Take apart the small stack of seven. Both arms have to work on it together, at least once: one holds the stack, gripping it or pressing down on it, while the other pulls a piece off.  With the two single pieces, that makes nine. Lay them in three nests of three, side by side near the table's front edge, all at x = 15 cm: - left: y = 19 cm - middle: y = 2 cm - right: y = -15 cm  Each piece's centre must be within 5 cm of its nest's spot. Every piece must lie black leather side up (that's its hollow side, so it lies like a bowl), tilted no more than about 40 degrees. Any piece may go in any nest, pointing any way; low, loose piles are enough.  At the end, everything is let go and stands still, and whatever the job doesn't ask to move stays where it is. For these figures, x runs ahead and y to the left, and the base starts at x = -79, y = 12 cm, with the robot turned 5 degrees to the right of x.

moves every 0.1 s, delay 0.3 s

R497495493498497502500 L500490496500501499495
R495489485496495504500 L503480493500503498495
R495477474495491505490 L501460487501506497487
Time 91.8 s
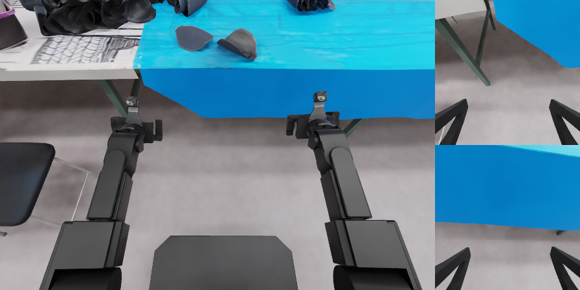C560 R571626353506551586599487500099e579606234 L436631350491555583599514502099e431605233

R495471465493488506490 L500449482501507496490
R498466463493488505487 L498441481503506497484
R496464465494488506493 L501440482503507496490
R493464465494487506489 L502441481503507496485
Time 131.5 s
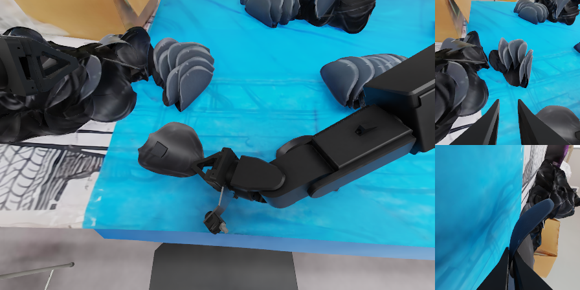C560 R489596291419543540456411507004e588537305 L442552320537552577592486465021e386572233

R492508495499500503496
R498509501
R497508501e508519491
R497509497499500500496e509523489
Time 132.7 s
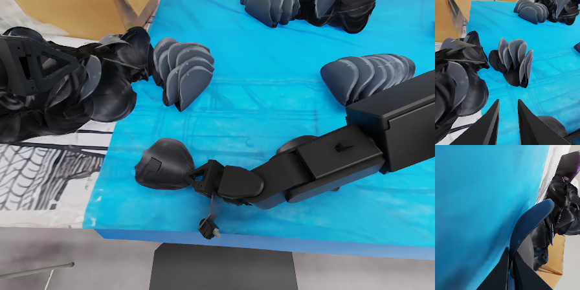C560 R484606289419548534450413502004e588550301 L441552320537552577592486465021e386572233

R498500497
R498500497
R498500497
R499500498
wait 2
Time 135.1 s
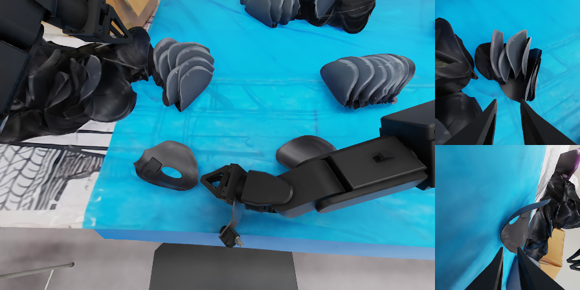C560 R495602285419548535450413503017e602551294 L454564356546576545586475455028e393557272

R496482528500501501500 L509512538489502500500
R493485535 L506512538489502501500e527470536
R492486542502502502500 L503510537490501501500e527465534
R491487543501503502500 L497512531493499503500
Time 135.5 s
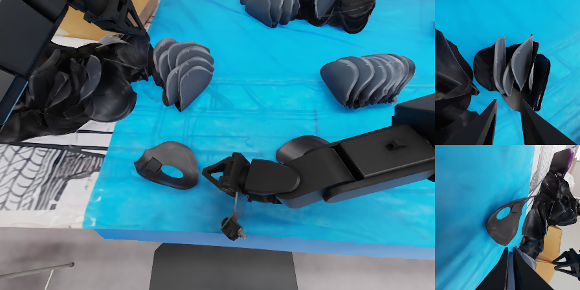C560 R495595289418547532452412506006e604545295 L458569371546583531584471453028e401547287

R490488540 L499514524494499501500
R488485541501501501500 L501517519494500501500
R489487527 L500508514496498500500
R489488528501501502500 L499505510498498500500e509484509
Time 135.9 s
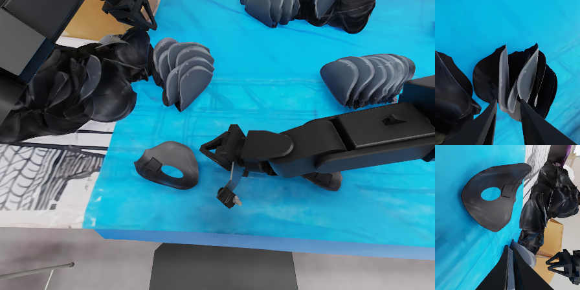C560 R494592304418546534453412508006e604540297 L461573382546586521582468452028e411539298

R488489529 L498506507e507484507
R486484540501501502500 L493510508498499504500
R489485529 L495505506
R489488527501501501500 L500502505
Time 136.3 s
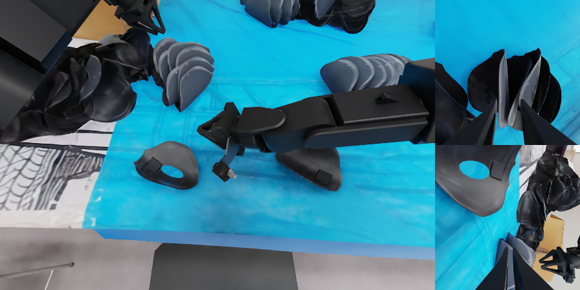C560 R492590313418546534455411510006e603537298 L464577385548586517581465453028e417537302

R488489528499500501500 L501499504
R486483540501502502500 L500499504
R489484529 L500498503
R489487527 L500497502e500489502
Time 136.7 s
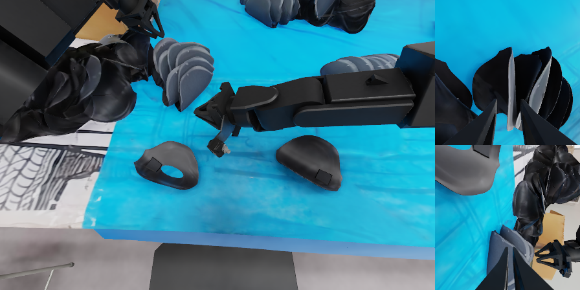C560 R490587323418545534456411512006e600535300 L462580386546587516582465454028e419535303

R487487529499500502500 L499497502e500488502
R485482540 L494497502501500503500
R489485529 L493495503
R489486527501501501500 L493495503
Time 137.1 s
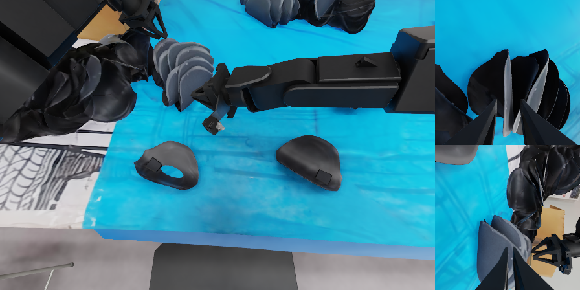C560 R488584334418544535457410513006e597532302 L464581386547587515581464454028e420534304

R487487529499500502500 L494495503
R484482539500501502500 L494495503
R488483528 L494495503
R490487529501502501500 L494495503e498489501
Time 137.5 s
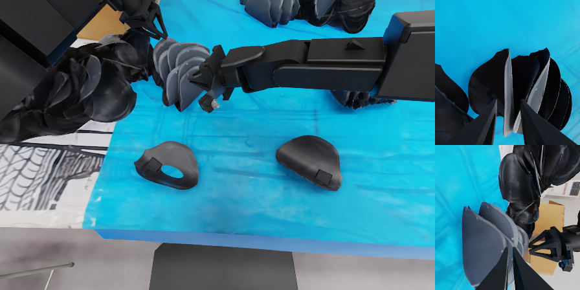C560 R485582345417544535459410515006e593530305 L464581386547587515581465454028e420533304

R488490530499501502500 L494496503e499488501
R487490529 L490496503501499503500
R488496521 L491496503
R491505516 L492496502
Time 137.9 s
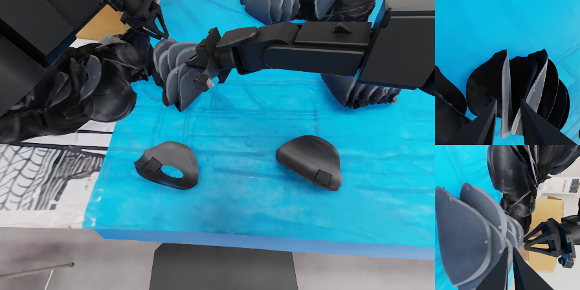C560 R483579357417543536461410517006e587529307 L465581386548587515581464453028e420532304

R491506510 L493496502
R492511502 L494496502
R492515496 L495496502
R492518495 L496496502
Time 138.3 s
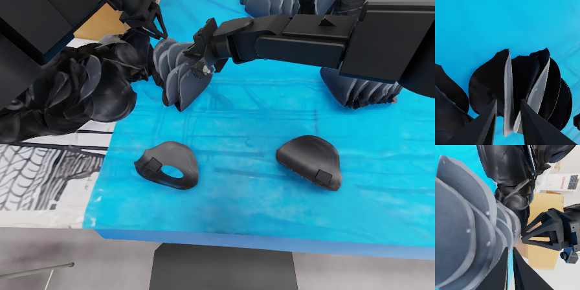C560 R482578365417541538462409517006e582529308 L464581387546587516581465453028e420531304

R491515495 L496496502e500490501
R491511495 L496496502e500490501
R491509495 L493496502
R492511495 L495496502
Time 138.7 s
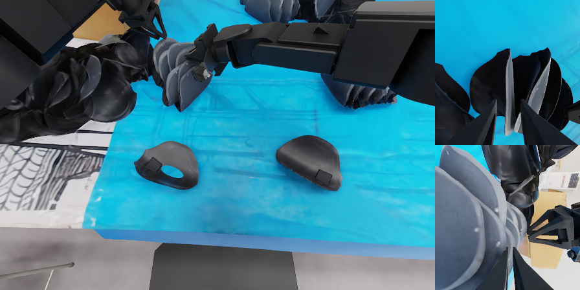C560 R482582366417541539463409517006e581532308 L464581387547587516581464454028e420530304

R491512494 L495497502
R492512494 L495497502
R492513493 L495497502
R493513493 L495498502
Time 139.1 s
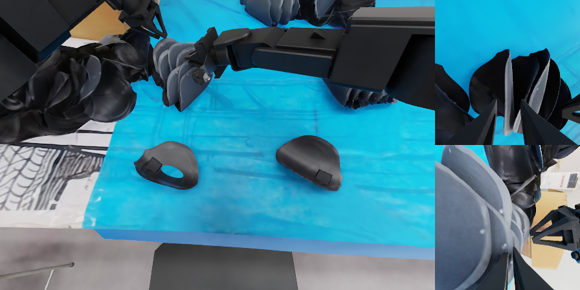C560 R482584367417540539464408516006e580533308 L464581387547587516581465454028e420529305

R493513493 L495497502
R492513493 L495497502
R492512492 L495497502
R492511492 L495497502
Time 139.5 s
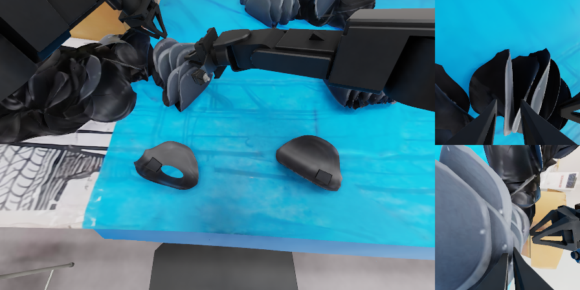C560 R482584367417539539464408516006e580533308 L464581387547587516581465454028e420529305

R492511492 L495497502
R492510492 L495497502
R492510492 L495497502
R492510492 L496498502
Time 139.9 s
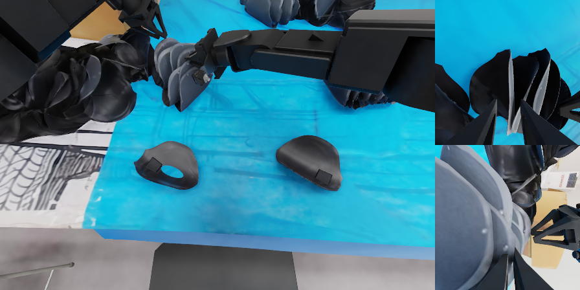C560 R482585367417539539464408516006e580534308 L464581387547587516581465454028e420529305

R492510492 L496499501
R492510492 L498500500
R493510492
R494509493
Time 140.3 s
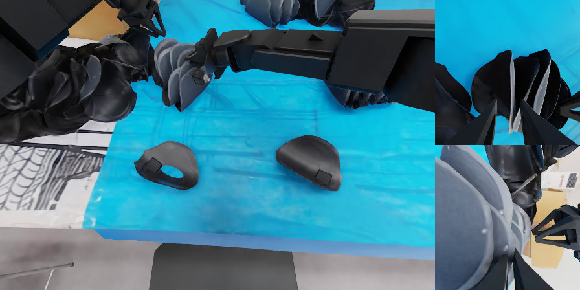C560 R482585367417539539464408516006e580534308 L463580387546587516582465454028e420528305

R496508493
R496508493
R497508493
R497508493
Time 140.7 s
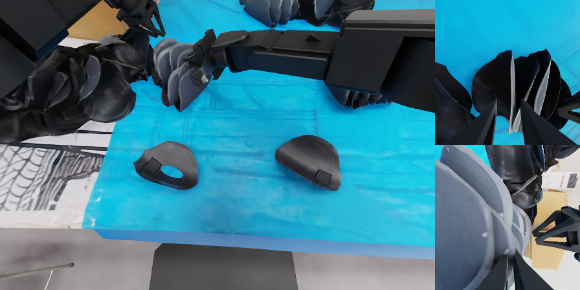C559 R475585370417540539464408516006e574534311 L458580390546587517582465454028e414528307

R497508493
R497508493
R498508494
R498508494
R498508494
R498508494
R498508495
R498508495
R497508494 L503505503502501503500
R497508494 L506511505503501506500
R497508493 L511515504502501504500
R497508494 L516518504
R497508494 L514522503
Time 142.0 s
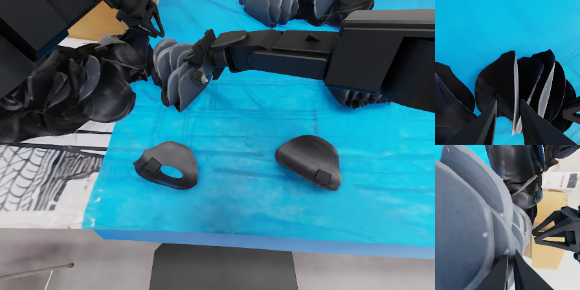C559 R475585370417540539464408515006e574534311 L456582391542589519584471453028e416528307

R497508494 L511526502
R497508494 L506521500498500500471
R497508493 L503518496497500500471
R497508494 L501514496497499500485
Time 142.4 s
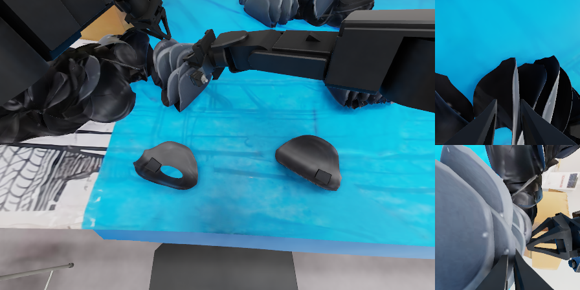C559 R475585370417540539464408515006e574534311 L461584393541589522583473452028e419528309

R497508494 L502513496
R497508494 L502512496
R497508494 L503512496
R497508494 L503503501
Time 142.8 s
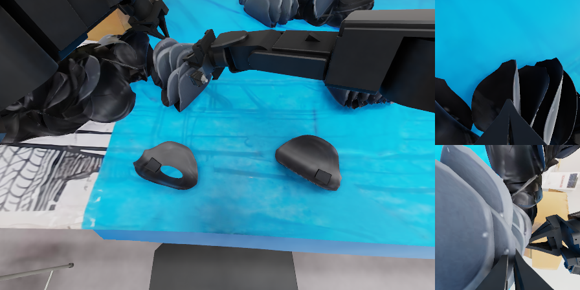C559 R475585370417540539463408515006e573534311 L461586394541589521583473452000e422529310

R497508494 L502494507
R497508494 L502483512
R497508494 L502470517
R497508494 L500464515
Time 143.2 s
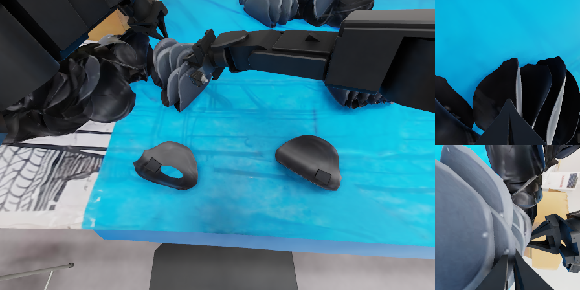C559 R475585370417540539463408515006e573534311 L461587394540589519583473452000e423528310

R497508494 L499466511
R498508494 L500480506
R498508494 L502493503
R498508494 L505503500
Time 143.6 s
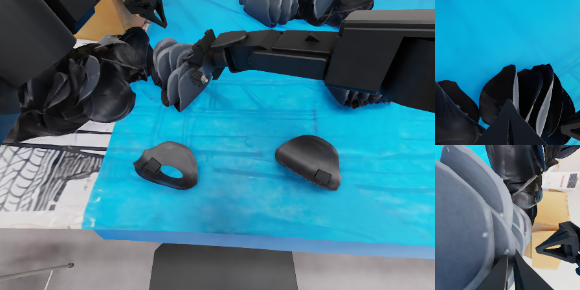C559 R475585370417540539463408515006e573534311 L460576398539590519583474451000e432521314

R497508494 L506504499
R498507494 L506504499e500504500
R498508494 L506503499
R497508494 L509502499500500497500
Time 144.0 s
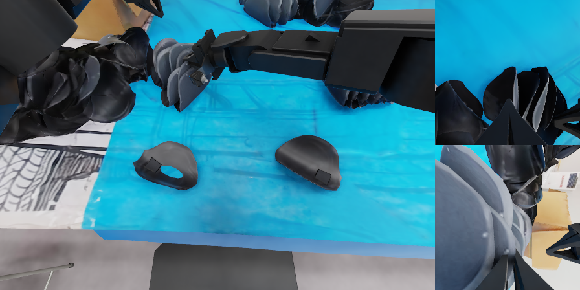C559 R475585370417540539463408515006e573534311 L459572400539590520584474453000e433518314

R498508494 L507505498
R498508494 L509504497500503499500e502502501
R498508494 L506507497e505501501
R498508494 L500509497
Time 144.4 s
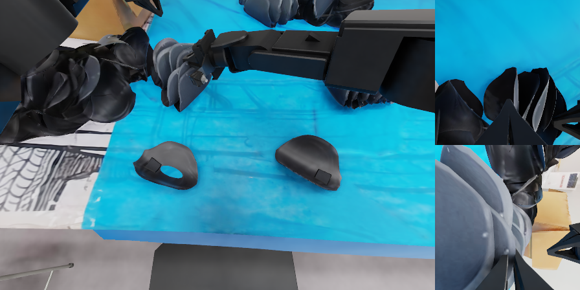C559 R475585370417540539463408515006e573534311 L459571400539590521585474454000e433518314

R497508494 L502507498
R498508494 L503506498
R498508494 L503505498
R498508494 L498513487497500498514
